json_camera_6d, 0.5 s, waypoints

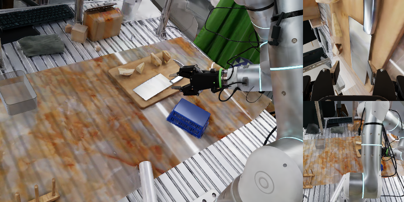R 91 -80 1156, -92 2 39, 18 91 38, 49. Camera 804, 24 -67 -70
{"arm": {"position": [0.091, -0.080, 1.156], "rotation": [0.343, -0.423, 0.839, 0.185, 0.906, 0.382], "gripper": 0.049}}

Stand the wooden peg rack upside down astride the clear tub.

{"arm": {"position": [-0.019, -0.046, 0.994], "rotation": [0.277, -0.158, 0.948, 0.299, 0.952, 0.071], "gripper": 0.049}}
